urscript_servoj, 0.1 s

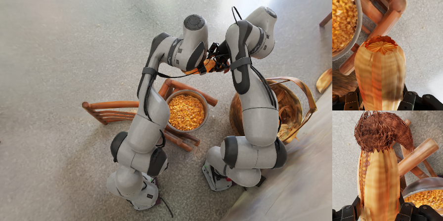R joints -42 -9 25 -98 30 79 70, 483 -243 505, -3 46 -89, -100 -8 0, 57. L joints -31 15 -10 -67 -6 90 -137, 481 -191 516, 2 -20 -98, 100 9 0, 58. Camera 49 72 1412, 27 -6 -96, -22 -98 0
servoj([-0.7369, -0.1643, 0.4278, -1.7037, 0.5295, 1.3831, 1.2164]) # right
rq_move(91) # right
servoj([-0.5486, 0.2536, -0.1692, -1.1777, -0.1041, 1.5744, -2.3858]) # left
rq_move(87) # left

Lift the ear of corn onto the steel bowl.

servoj([-0.7363, -0.1609, 0.4317, -1.6924, 0.5209, 1.3774, 1.2350]) # right
rq_move(206) # right
servoj([-0.5497, 0.2535, -0.1704, -1.1739, -0.1043, 1.5726, -2.3847]) # left
rq_move(179) # left
